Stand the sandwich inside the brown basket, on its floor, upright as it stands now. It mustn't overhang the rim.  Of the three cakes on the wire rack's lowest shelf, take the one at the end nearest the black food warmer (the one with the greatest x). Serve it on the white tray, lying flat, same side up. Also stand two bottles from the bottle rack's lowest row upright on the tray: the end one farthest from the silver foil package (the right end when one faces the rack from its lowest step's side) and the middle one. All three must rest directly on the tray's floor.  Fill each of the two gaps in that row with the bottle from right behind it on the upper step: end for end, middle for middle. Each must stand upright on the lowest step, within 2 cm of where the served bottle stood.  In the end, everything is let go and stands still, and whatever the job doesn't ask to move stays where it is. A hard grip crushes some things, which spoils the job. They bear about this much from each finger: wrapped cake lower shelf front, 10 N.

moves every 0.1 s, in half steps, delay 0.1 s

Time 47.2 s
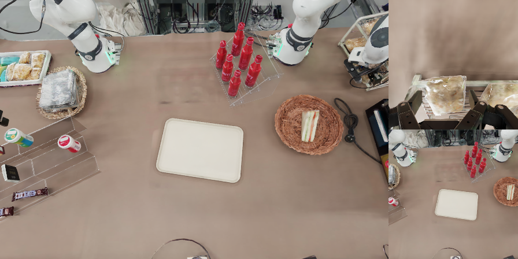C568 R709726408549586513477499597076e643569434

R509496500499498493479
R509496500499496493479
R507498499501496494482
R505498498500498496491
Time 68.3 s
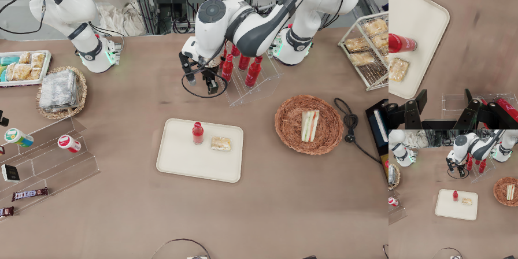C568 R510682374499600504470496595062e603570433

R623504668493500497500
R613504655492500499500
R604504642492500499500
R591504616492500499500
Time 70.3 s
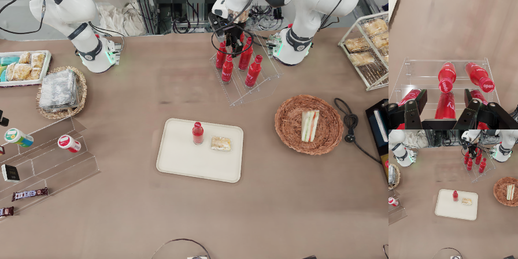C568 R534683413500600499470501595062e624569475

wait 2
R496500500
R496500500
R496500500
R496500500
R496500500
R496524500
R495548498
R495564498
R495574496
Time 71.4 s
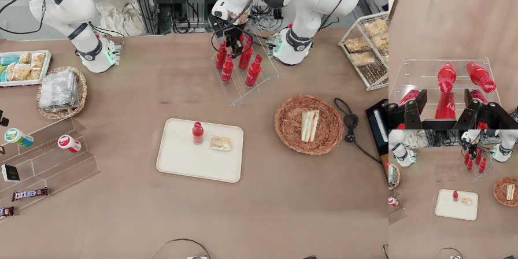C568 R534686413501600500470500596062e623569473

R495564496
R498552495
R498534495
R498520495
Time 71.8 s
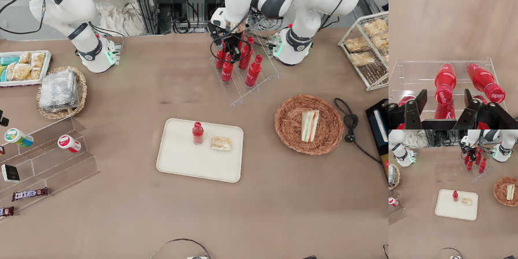C568 R534694413501600502471499596062e619568469

R498512495497498503460
R499508493497498503460
R499506493495498502460
R501506494495498502460
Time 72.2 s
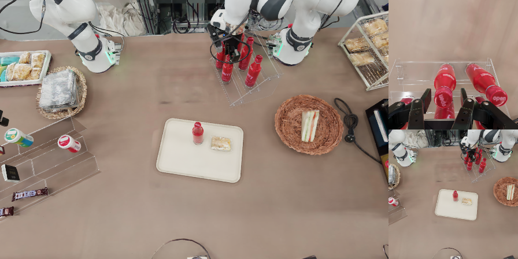C568 R533694413501600502471499596040e618567468

R502506496497498501460
R503506499497498501469
R503506499498498499471
R504506500498498499471
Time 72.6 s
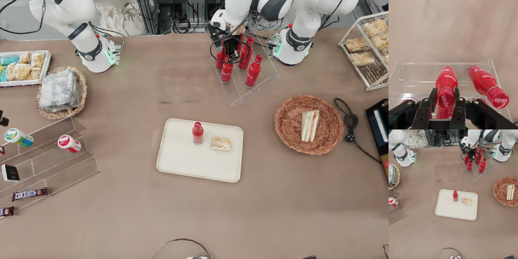C568 R533695412500600501470499596028e618567468

R504506502498498499471
R505506502
R505506502
R505506502
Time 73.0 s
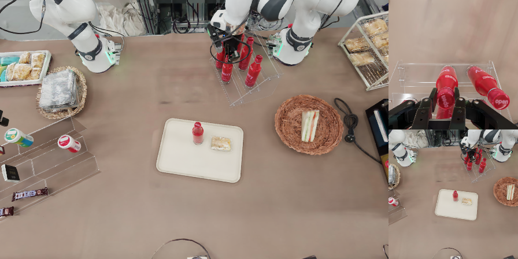C568 R533695412499600500470499595028e619568468

R505506502
R505506502
R505506502
R507470503
R509434504
R502390495
R493348486
R456364446
R426398410
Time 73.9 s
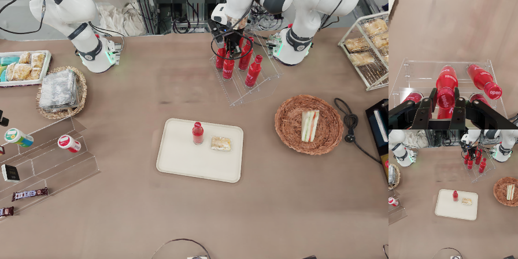C568 R533684410500600500468500595028e621568471

R404442381
R389476364508502497490
R376494356511500496490
R364502353512500497490
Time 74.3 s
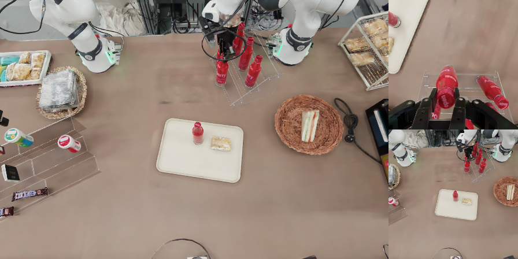C568 R521675392500600495470504595028e614567458

R358502350512498499490
R357498349511498500490
R364496348509498500490
R369494346508496497490
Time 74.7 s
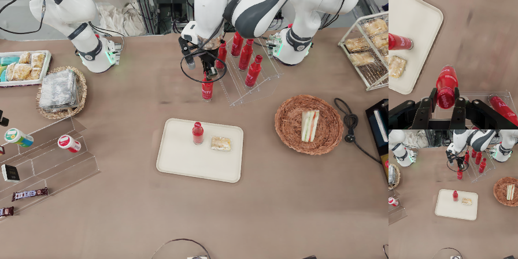C568 R505677375499600497471503596028e603570433

R374492344508496497490
R374494344506496496490
R381500349504496495490
R386506356504496495490
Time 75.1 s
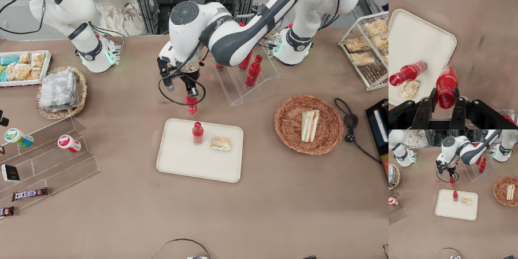C568 R488677354498600499471501596028e592582411

R412534387503496493490
R437558415502498495490
R463568444
R485564465
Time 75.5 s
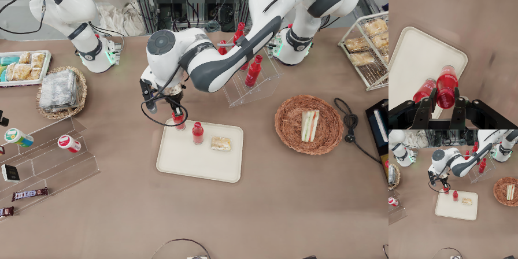C568 R475686340498600501470499595028e579600399

R496544474
R498524475
R500512476495500496490
R500508476495500498490
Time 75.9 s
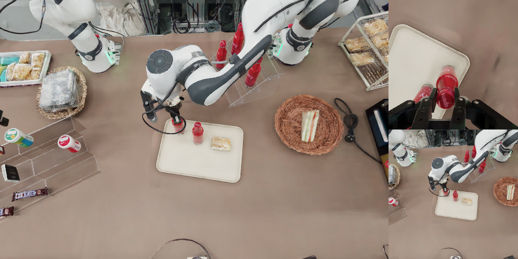C568 R474694339499600503470497595028e577605397

R501502478495500498490
R501502478495500498490
R503502479495500496490
R503502479495500496490
R503502479495500496490
R503502479495500496490
R502502481495500496490
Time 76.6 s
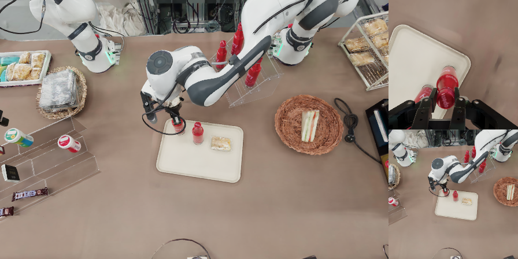C568 R474695339499600502470498595028e576606397

R503502484
R506502485
R509502489
R510502491
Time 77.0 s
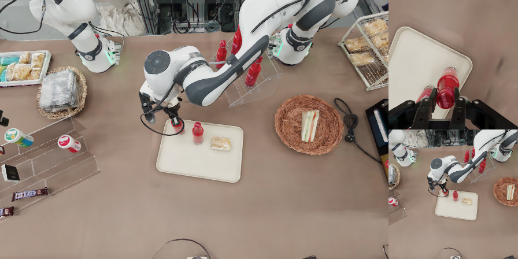C568 R473695337499600501469499595028e575607397

R507502499
R505502504
R504502506
R504502506
R504502506
R504502506
R504502506
R502502505
R502502505
R502502505
R502502505
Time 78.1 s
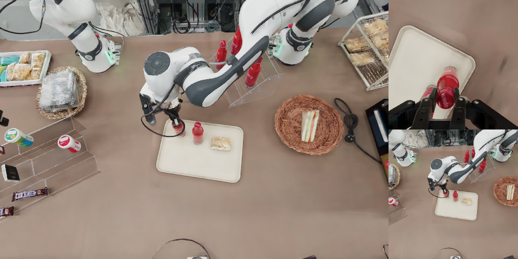C568 R474695336500600500469500595028e575607397

R503502503500502500534
R503502503500502500534
R503502503500502500534
R498496505501500503525
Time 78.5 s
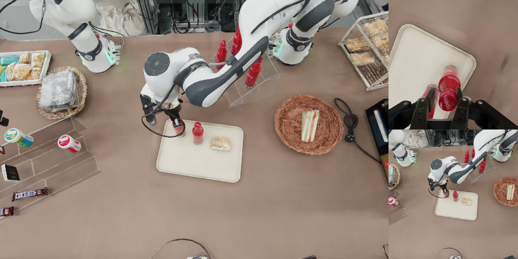C568 R475696336502600500470501595045e575607397

R508456512500500504516
R522418520500500504508
R542368534
R561330549
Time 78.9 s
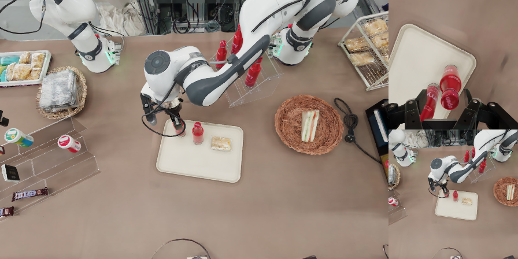C568 R475692336501600499470501595062e576605398

R590320568
R610328583
R642384604
R668436620
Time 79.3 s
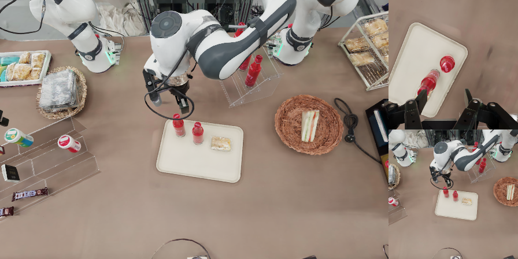C568 R486665344499600500470500595062e588587408

R688482629
R696508630
R701516630494496499500
R701514628492496499500
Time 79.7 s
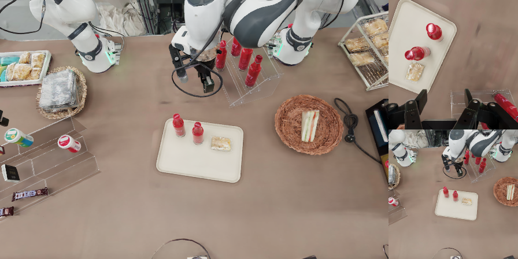C568 R506662359500600504472496596062e601573425

R699510625491494500500
R697506619488494501500
R684504609489494506500
R669502603489496506500
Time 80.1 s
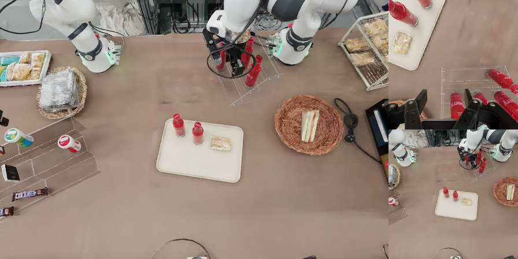C568 R533664377503600505471496596062e613567454

R641500591490496509500
R617500582490498507500
R587500567492498508500
R562500553495498507500
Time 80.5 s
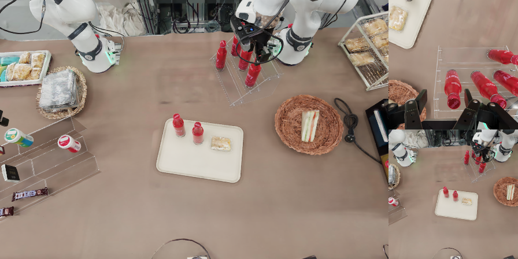C568 R554664388503600502471499596062e623571478

R534500537498498505500
R516498524499498506500
R502498516499498506500
R497498512502500505500
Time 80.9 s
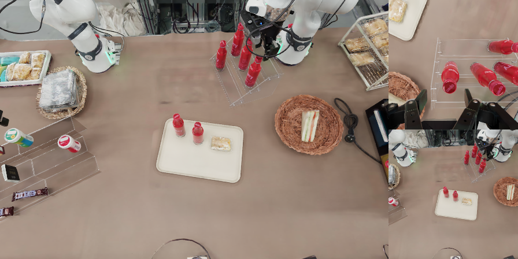C568 R560664392503600499470502595062e628575487

R495498511502500505500
R493498510502500505500
R493498510
R497498507
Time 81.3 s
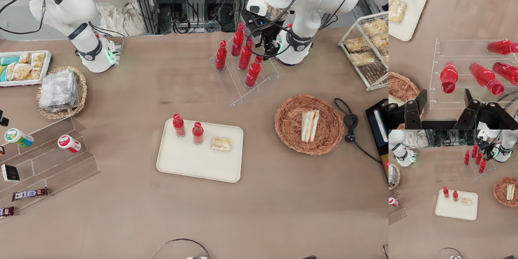C568 R560664393501600500470500595062e628575488

R500498504
hold
hold
hold
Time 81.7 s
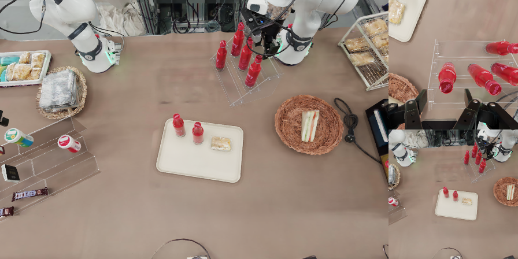C568 R560664394500600500470500595062e629575488

hold
hold
R500526500
R500550500
R498564499
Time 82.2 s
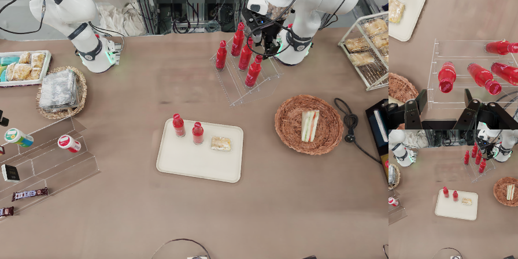C568 R560666395500600501470499595062e629575488

R495570496
R492560494
R491550492
R489532491
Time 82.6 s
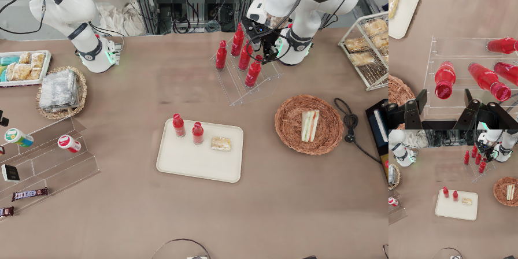C568 R561673395500600501470499595062e629575487

R487520490
R486512492497500501460
R486508492497500501460
R486506492497500501460
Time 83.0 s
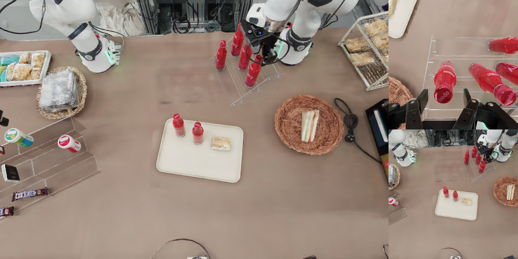C568 R561676395500600502470498595054e628574486

R488506493496500500460
R490506493497500501460
R493506495498500499469
R497506497500500500472
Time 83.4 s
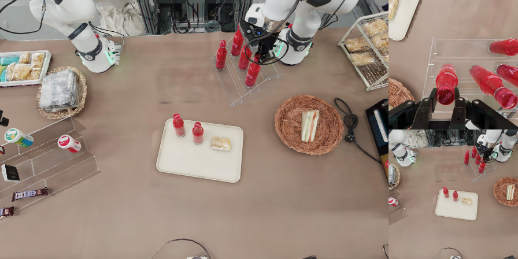C568 R560676394500600500470500595028e628574486

R499506497500498500472
R498506499501498498472
R500506500
R500506500
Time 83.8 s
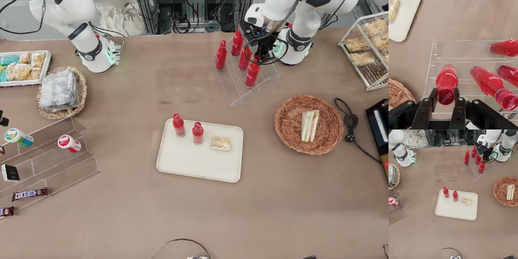C568 R560676394499600499471500596028e628574486

R502506501
R502506501
R502506501
R502506501
R502506501
R502472501
R502440501
R502402501
R503368499
R479374488
R460392482
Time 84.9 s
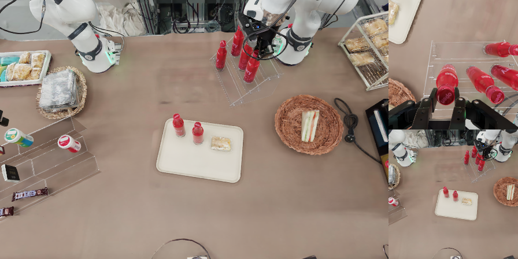C568 R557668395499600501472499596028e628574486

R437432479
R424464475500496496490
R428506475501496494490
R438534473501496494490
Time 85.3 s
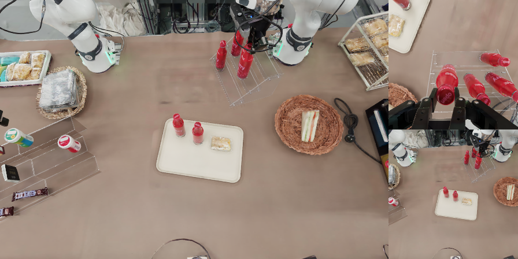C568 R547660394498600500472499596028e626572483

R464560473500496496490
R486574478500496496490
R503578479497496497490
R512580483495494496490
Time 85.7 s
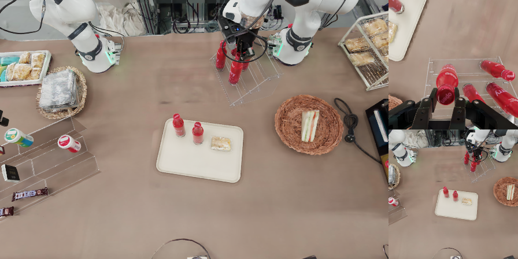C568 R540671392498600502472497596028e620569473

R515568487495494496490
R515554487495496496490
R513538486495496498490
R509526484495496498490
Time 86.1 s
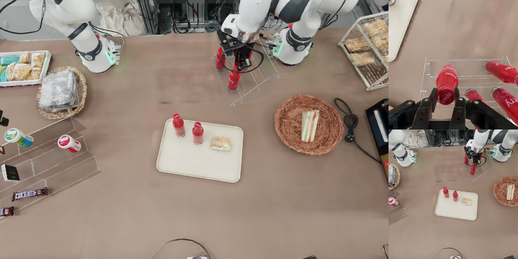C568 R541684393499600503472497596028e617567467

R509522484495496498490
R509520484495496498490
R509520484493496497490
R510520483493496497490
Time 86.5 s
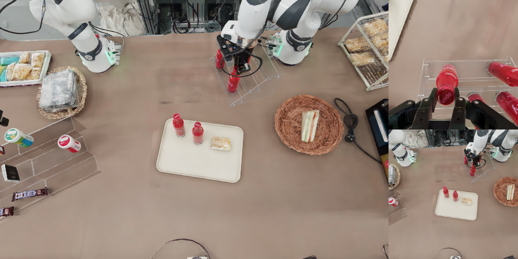C568 R541690393499600503471497596028e616567464

R510518483493496497490
R510518483495496498490
R511506481495496498490
R510500483495498496490
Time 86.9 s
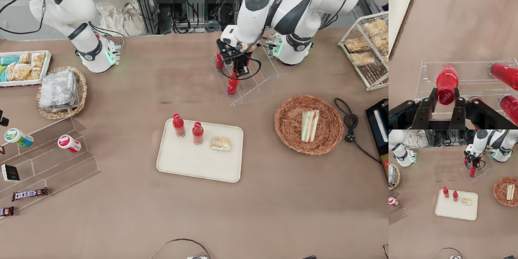C568 R541695393498600503471497596028e614567462

R512500483495498496490
R511500485495498496490
R511500485495498496490
R511500485495498496490
R511500485495498496490
